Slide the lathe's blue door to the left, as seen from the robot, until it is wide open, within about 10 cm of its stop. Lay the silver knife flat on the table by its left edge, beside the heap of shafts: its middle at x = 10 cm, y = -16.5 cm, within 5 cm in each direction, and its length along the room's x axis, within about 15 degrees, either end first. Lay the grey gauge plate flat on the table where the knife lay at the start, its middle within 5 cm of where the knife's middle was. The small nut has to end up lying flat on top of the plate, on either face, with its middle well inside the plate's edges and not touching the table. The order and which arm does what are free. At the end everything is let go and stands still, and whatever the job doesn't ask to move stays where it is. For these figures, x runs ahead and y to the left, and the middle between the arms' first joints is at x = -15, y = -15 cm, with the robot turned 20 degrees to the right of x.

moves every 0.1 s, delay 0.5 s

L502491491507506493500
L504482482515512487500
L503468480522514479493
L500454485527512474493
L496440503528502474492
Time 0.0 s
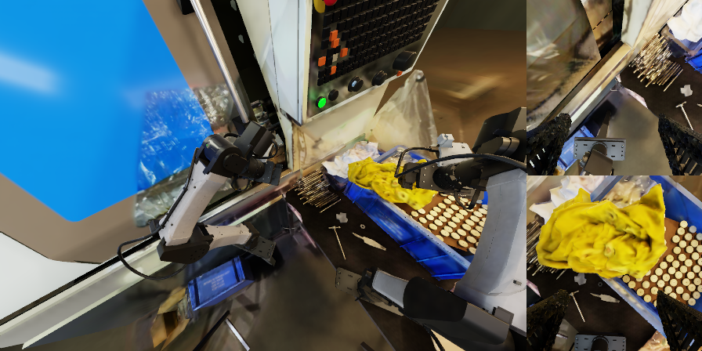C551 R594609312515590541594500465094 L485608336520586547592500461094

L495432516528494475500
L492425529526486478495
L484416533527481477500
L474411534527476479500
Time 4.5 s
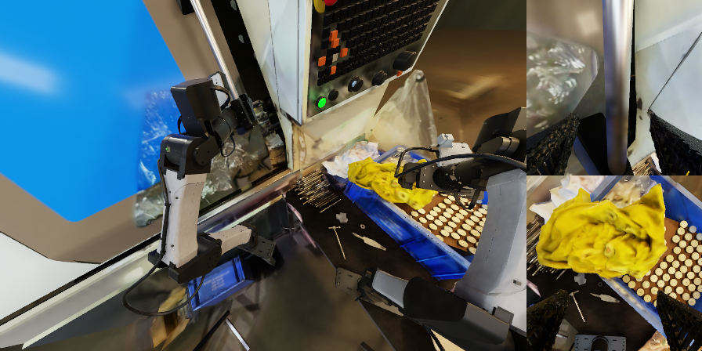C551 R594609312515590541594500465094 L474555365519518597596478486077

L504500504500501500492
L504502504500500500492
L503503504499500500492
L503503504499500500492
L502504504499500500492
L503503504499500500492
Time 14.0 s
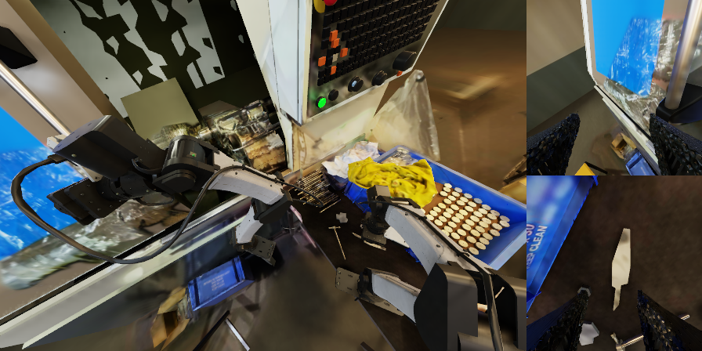C551 R577672295514599494452501412054 L396551293401515502508541591076

R499500493497500501500
R497510492497500501500
R496519492
R496524494
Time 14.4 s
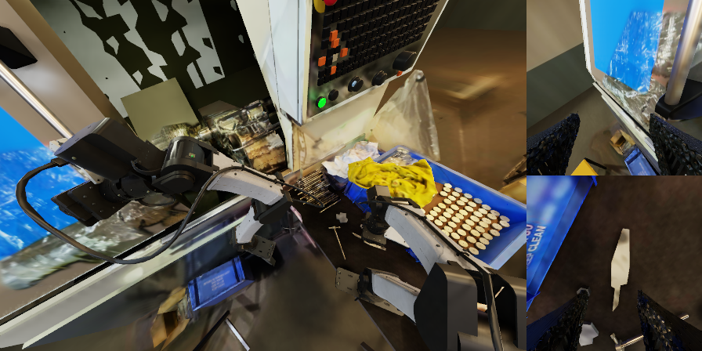C551 R577672295514599494452501412054 L397552293401516502508541591076

R498523502
R500517508503500499500
R501514510504500499500
R501510509504500499500
R500509508503499499500
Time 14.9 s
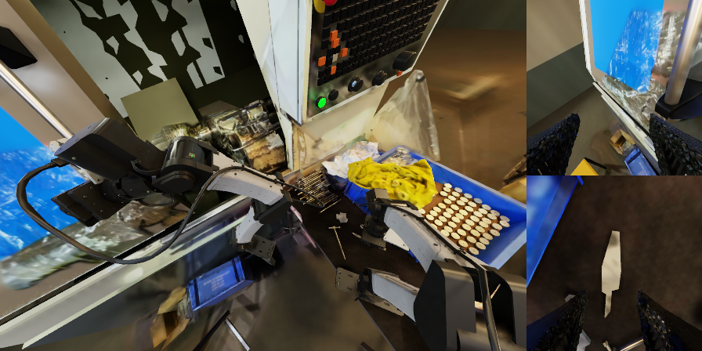C551 R576677291512599488451496413054 L397552293401517502508541591076

R500506506
R500505506
R500505506
R500505506
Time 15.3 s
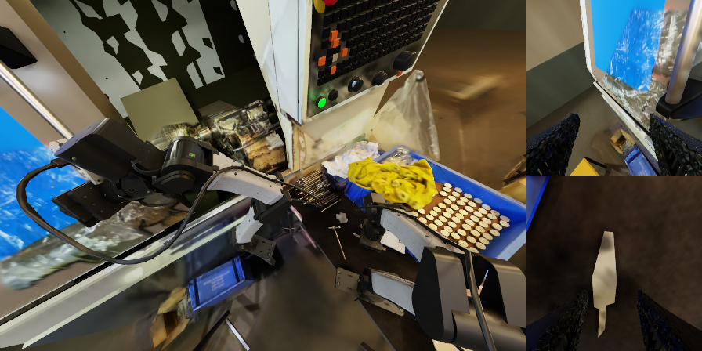C551 R576682291512599489450496413054 L397553292401517501508541591076

R500505506
R500505506
R500505506
R500505506
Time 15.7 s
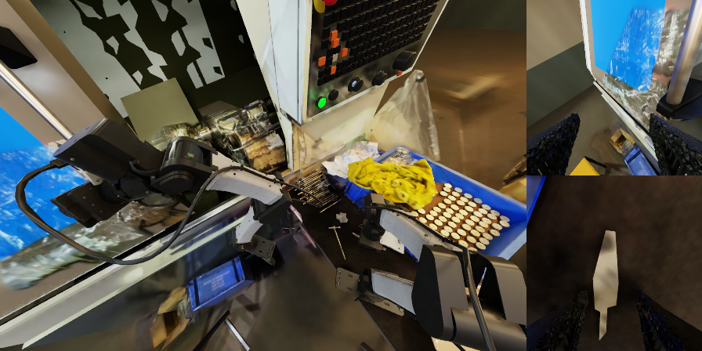C551 R576682291512599489450496413054 L396553292401517501508540591076

R500505506
R500505506
R499503504
R498502501
R499502502502499499495
R499502502502499499495
R498502501501499500490
R498501500501498500490
R497501499500498500490
R497501497500498500490
R497501497499498500490
R496501496499498500490
R496500497499498500490
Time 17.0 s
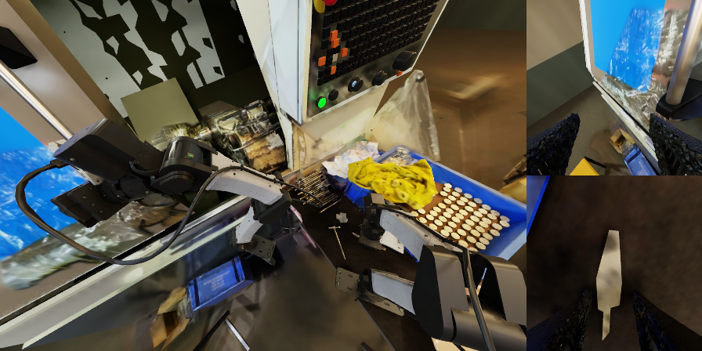C551 R576682292513599491450499414041 L396553292401517501508540591076

R496500497499498501490
R497500497499498501490
R497500497499498501495
R496500497499498501495
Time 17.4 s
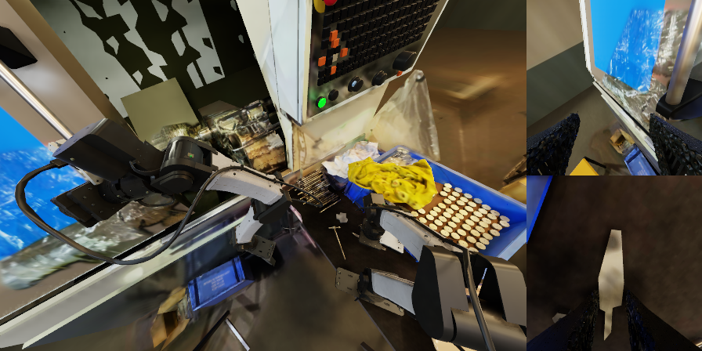C551 R576682292513599491449499414027 L396553292401517501508540591076

R496489497499498501495
R497478497499498501505
R487466497499493500500
R479455503501488500500
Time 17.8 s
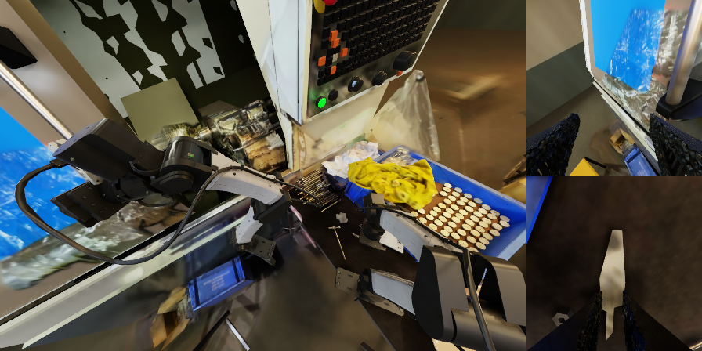C551 R576682292513599491450499414023 L396553292401517501508540591076

R471464508501476499500
R469477507499467500500
R466489508498461499500
R465491513499457499500
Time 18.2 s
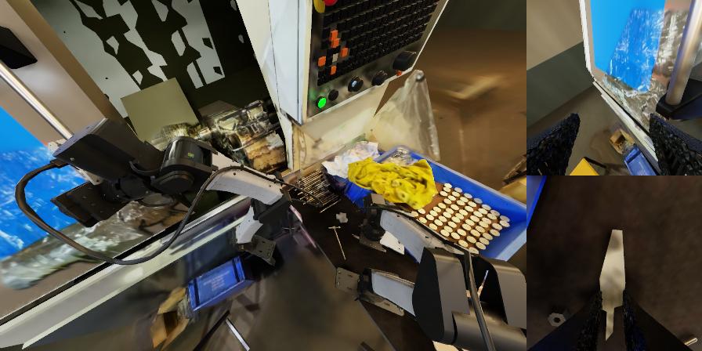C551 R575679291512599490450497413023 L396553292401517501508540591076

R462491519500454499500
R462492523501454499500
R462493526502453499500
R461494528503453500500
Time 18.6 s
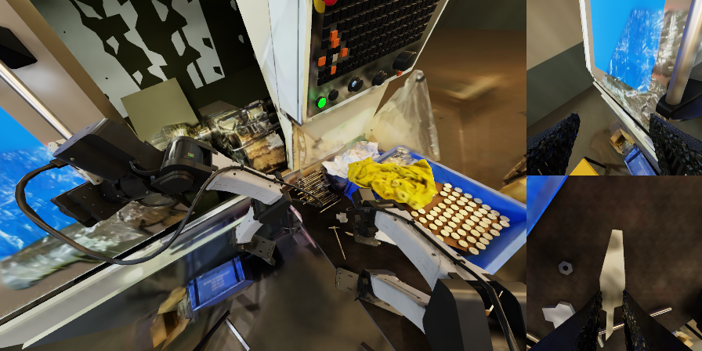C551 R565672293514599494477498403023 L396553292401517501508540591076

R459493531504452501500
R457493533505451501500
R455493533505451502500
R453493533505450502500
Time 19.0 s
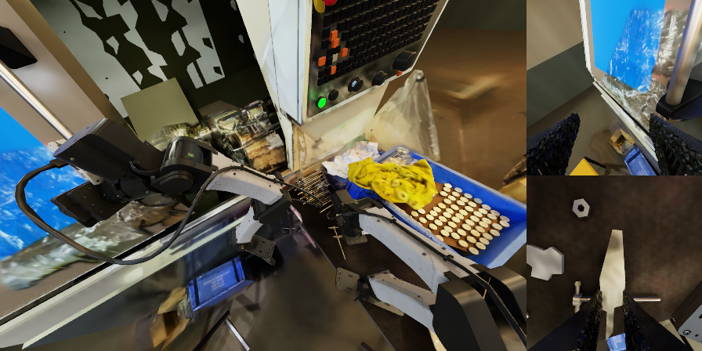C551 R553672296515599498522495403023 L396553292401517501508540591076

R452493533505450502500
R450493533505449503500
R450493532504449503500
R450492531504449503500
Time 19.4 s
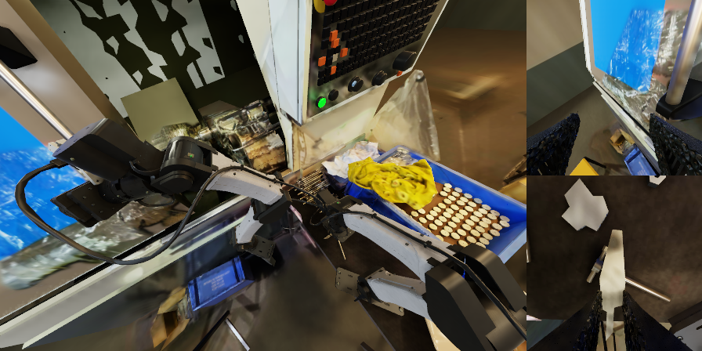C551 R542672301514599504562494422023 L396553292401517501508540591076

R454494530505453504500
R458496528505456504500
R464505532505469504500
R468511538505479503500
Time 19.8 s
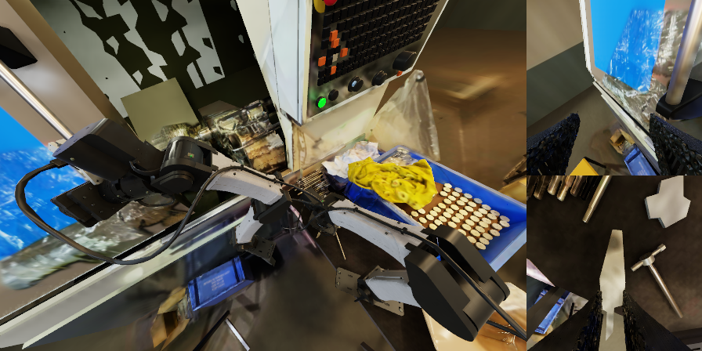C551 R530672307510599509591495458023 L396553292401517501508540591076

R473510540505487504500
R478504541506491504500
R482498539507494505500
R487496538507496504500
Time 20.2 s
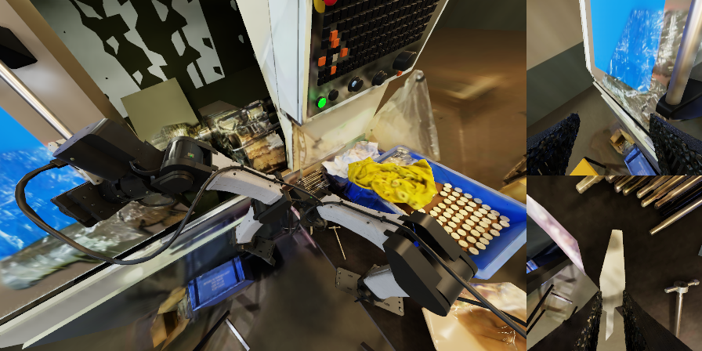C551 R522674312505599510600496495023 L396553292401517501508540591076

R490499530506496504500
R491502524505496503500
R491500518505496503500
R490498516505496503500
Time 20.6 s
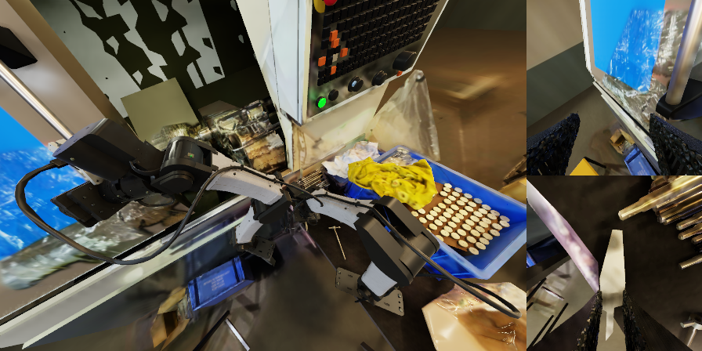C551 R518679320504599510600496504023 L396553292401517501508540591076

R490495516505497504500
R490495515505497504500
R490495515505497503500
R490495514505497503500
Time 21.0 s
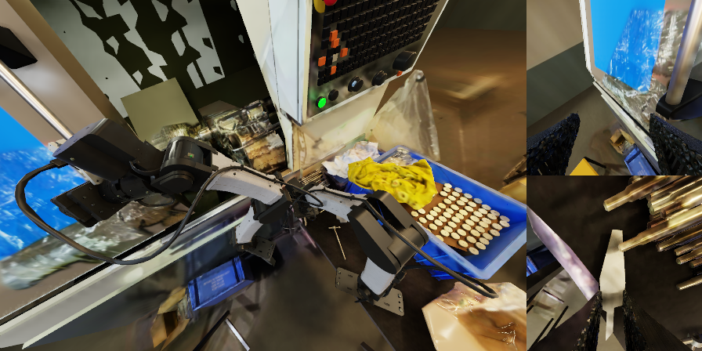C551 R518680323504599510600496504023 L396553292401517501508540591076

R490495514505497503500
R490495514505497503500
R490495514505497503500
R490495514505497503500
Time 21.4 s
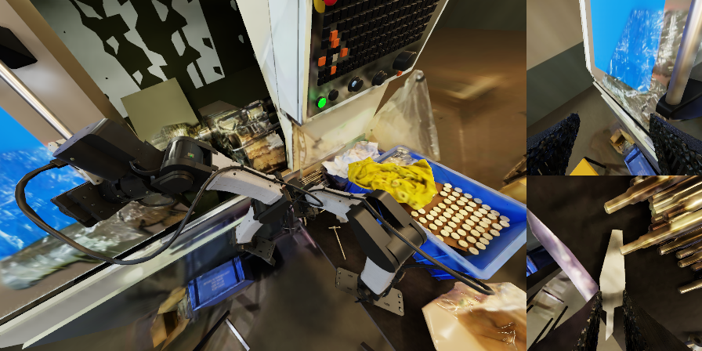C551 R518680324503599510600496504023 L396553292401517501508540591076

R491495513504498503500
R493496510503498502500
R496499505
R498500502
R498500502
R498500502
R498500502
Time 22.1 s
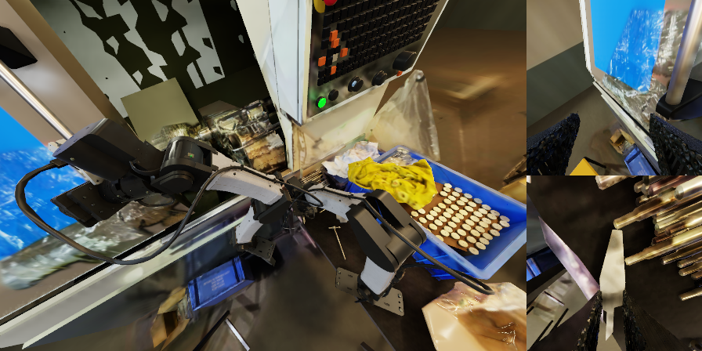C551 R516679327501599514600498506023 L396553292401517501508540591076

R498499502
R498499502
R499499501
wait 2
R499504500
R499509500
R499512499
R500514497
R501511495
R502509494
R503507493498500499514
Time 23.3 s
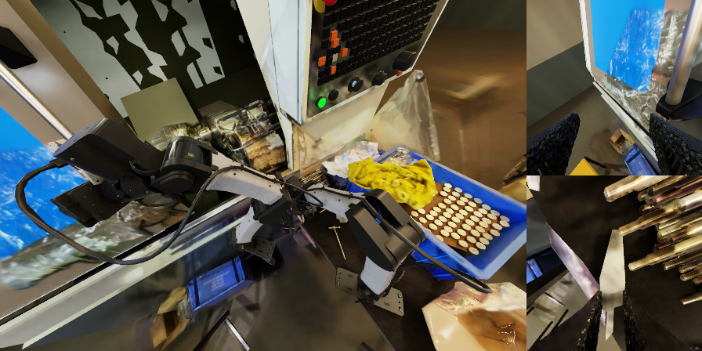C551 R515680328500599515600499507023 L396553292401517501508540591076

R503507492498500499513
R503507492498500499508
R504507492
R504508491
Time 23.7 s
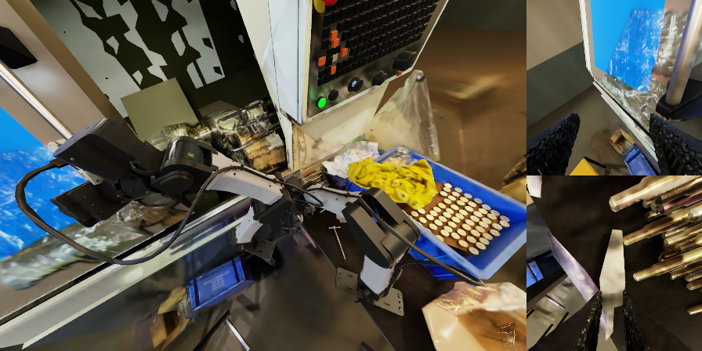C551 R515681329499599516600499507023 L396553292401517501508540591076

R504508491
R504497491497500499500
R504485491497500499500
R514471488498503498505
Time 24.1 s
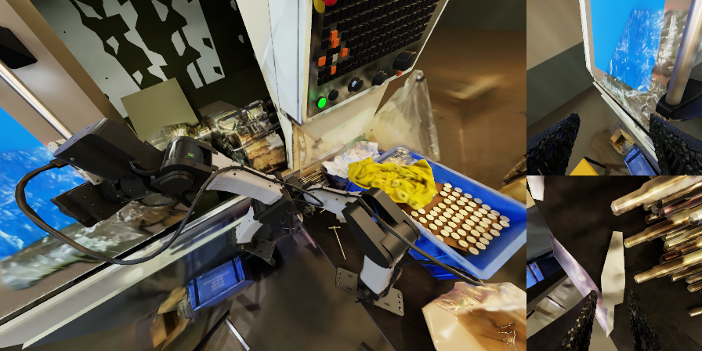C551 R514681329499599517600500507035 L396553292401517501508540591076

R522456487500506499505
R542460483504513499516
R558469480507519499513
R571486473506523497519
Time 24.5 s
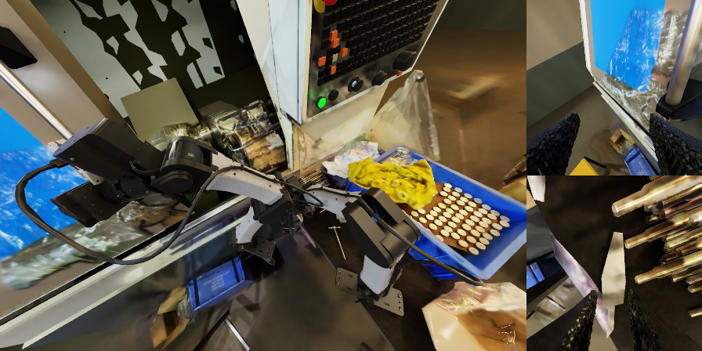C551 R514681329499599516600500507035 L396553292401517501508540591076

R575497471505524495512
R572498475507524495518
R570496479510524496513
R560498484510522496515
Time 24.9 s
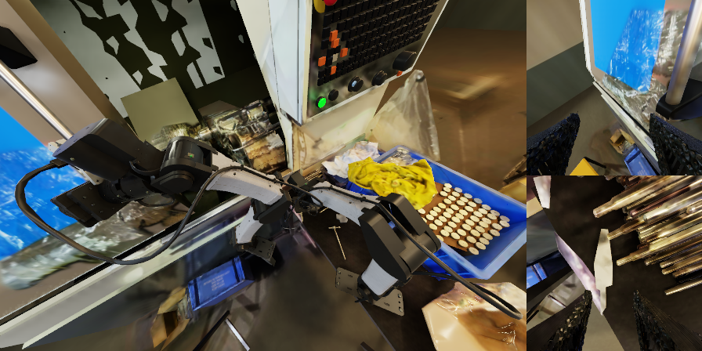C551 R522671327498598520600502499052 L396553292401517501508540591076

R551501487510519496509
R533511493507512496500
R521518495505507497500
R511513499504504497500
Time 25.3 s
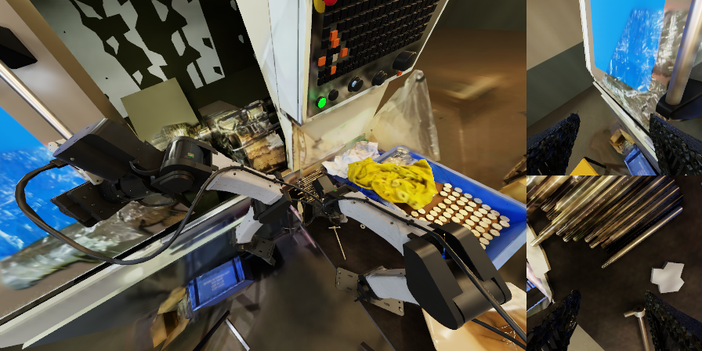C551 R545671318506597522597499476076 L396553292401517501508540591076

R507507501504502498500
R506502501503502498500
R506503499502502497500
R506504496501502497500
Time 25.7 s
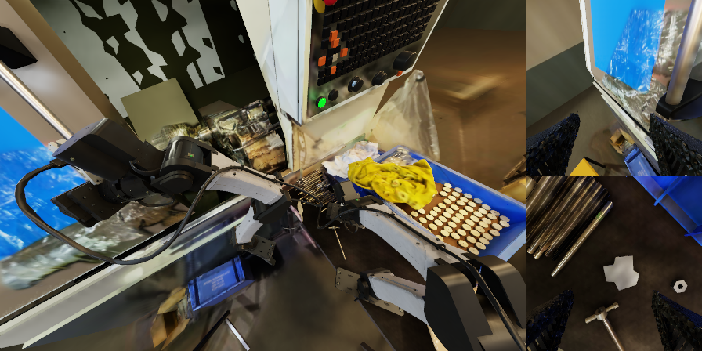C551 R556674314511596525592500461084 L396553292401517501508540591076

R506504495500502497500
R506504494500502497500
R506504494500502497500
R506504494500502497500
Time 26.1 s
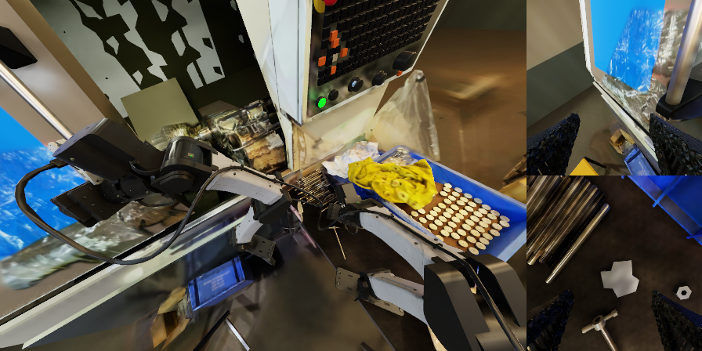C551 R556675316511595529592501461084 L396553292401517501508540591076

R506504494500502497500
R506504494500502497500
R506504494500502497500
R506503495500502497500
R504499499
R502497501
R501497501
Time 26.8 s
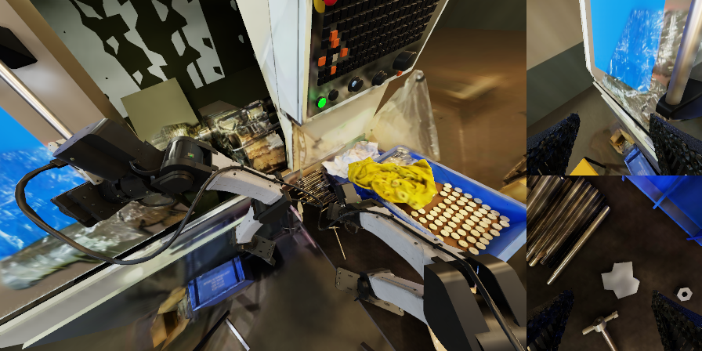C551 R557675316511595529592501461084 L396553292401517501508540591076

R500497501
R500497501
R500497501
R500497501
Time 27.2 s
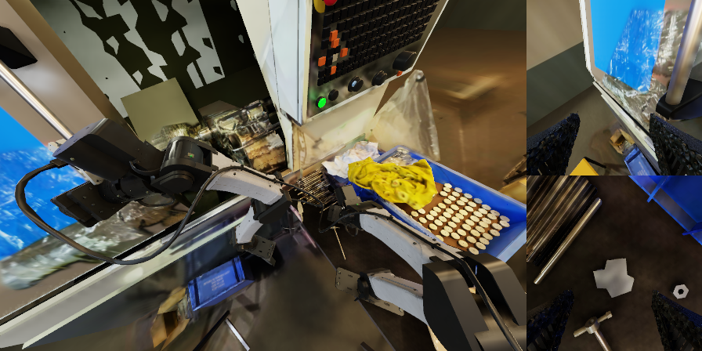C551 R558676314514595527592498460084 L396553292401517501508540591076

R500497501
R500497501
R500497501
R500498501
R500498501
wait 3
R501506501
R502514503
